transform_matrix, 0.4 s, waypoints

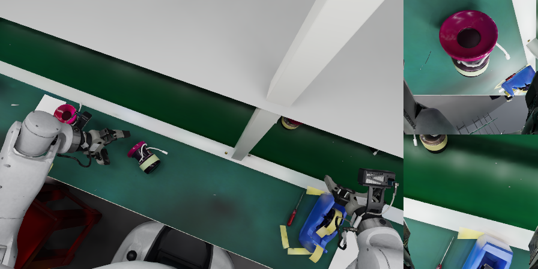R 459 -351 208, 79 21 -58, 26 -97 1, 121. L 325 316 102, 27 -51 -82, 76 -41 51, 105. Camera 245 -1 919, 25 10 -96, 36 -93 0
right matrix: 0.554 0.260 0.791 0.459 0.158 -0.966 0.207 -0.351 0.817 0.011 -0.576 0.208; gripper: 0.121
left matrix: 0.597 0.757 0.266 0.325 0.753 -0.414 -0.511 0.316 -0.276 0.505 -0.817 0.102; gripper: 0.105

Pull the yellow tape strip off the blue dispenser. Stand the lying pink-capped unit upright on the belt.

left matrix: 0.593 0.763 0.258 0.323 0.755 -0.413 -0.510 0.315 -0.282 0.497 -0.821 0.098; gripper: 0.104
